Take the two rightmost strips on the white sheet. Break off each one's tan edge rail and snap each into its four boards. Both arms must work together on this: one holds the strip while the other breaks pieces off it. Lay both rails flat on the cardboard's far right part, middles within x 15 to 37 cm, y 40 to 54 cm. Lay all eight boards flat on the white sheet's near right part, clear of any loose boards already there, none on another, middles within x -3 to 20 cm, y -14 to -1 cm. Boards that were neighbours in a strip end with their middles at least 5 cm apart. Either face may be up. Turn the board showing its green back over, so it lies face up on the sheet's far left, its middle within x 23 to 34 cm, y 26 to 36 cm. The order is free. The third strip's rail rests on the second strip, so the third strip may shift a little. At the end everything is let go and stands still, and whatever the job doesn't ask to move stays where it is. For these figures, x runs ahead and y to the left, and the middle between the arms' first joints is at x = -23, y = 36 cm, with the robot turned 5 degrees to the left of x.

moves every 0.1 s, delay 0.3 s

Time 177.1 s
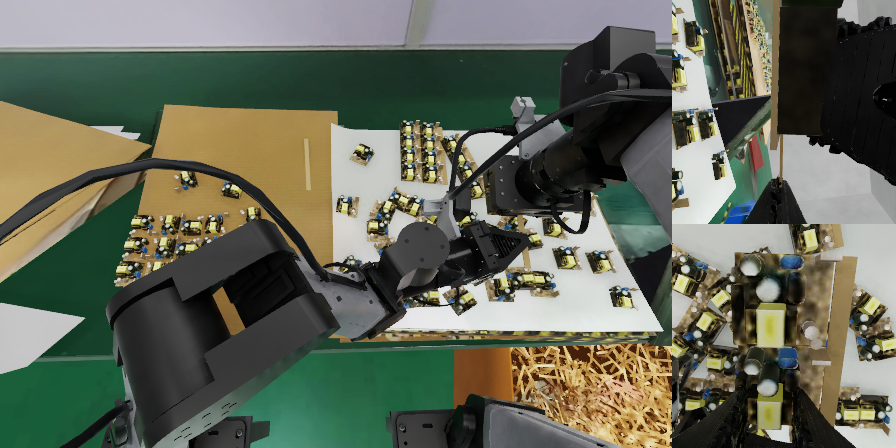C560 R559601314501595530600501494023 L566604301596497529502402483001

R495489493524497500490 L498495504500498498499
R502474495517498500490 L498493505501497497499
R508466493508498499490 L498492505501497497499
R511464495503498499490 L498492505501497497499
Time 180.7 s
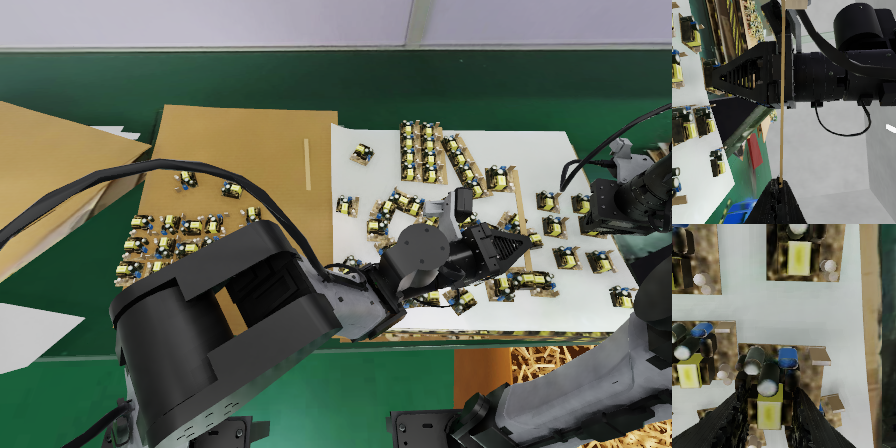C560 R609623316508599512597495476023 L567604300596496528501402482002

R514501505500498496490
R513501505500498496490
R513501505500498496490
R513501505500499496490
R513501505500499496490
R513501505500499496490
R513501505500499496490
R513501505500499496490
R511501503500499496490
R508500502500499497490
R505499501
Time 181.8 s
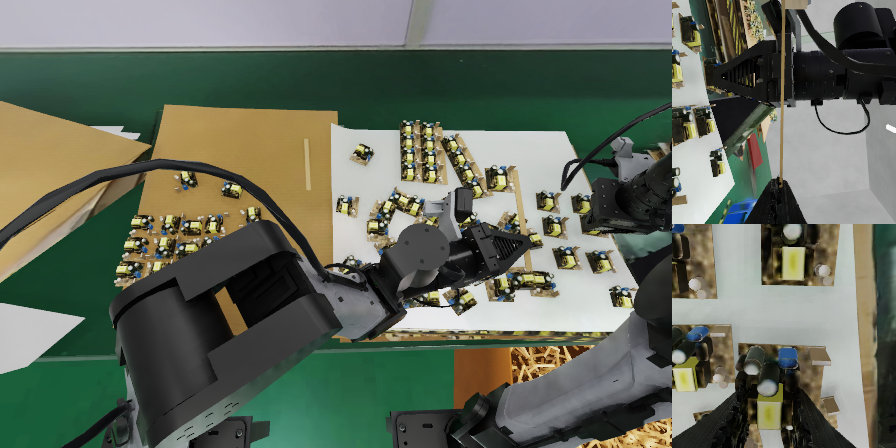C560 R610624317508599512597495476023 L567604300596496528501402482002

R503499501
R502499501
R502500501
R502500501
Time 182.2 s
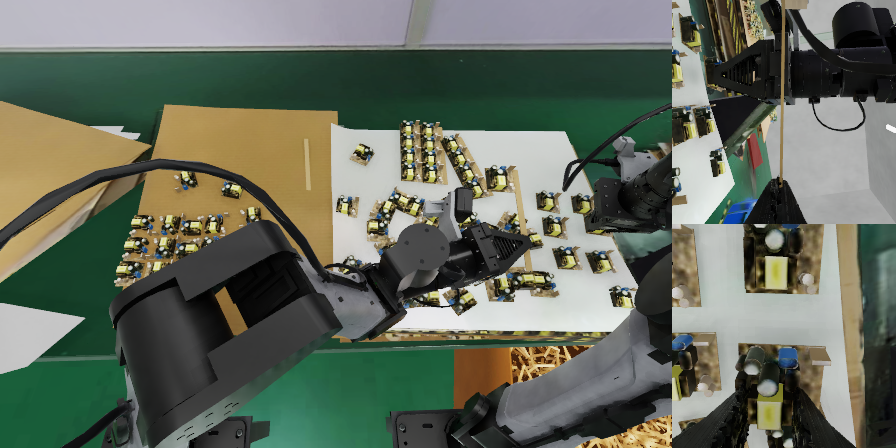C560 R612624317510599512597493477023 L567604300596496528501402482002

hold
R502503502
R502507503
R502510502
R501511501
R500512499
R498512497
R496515496
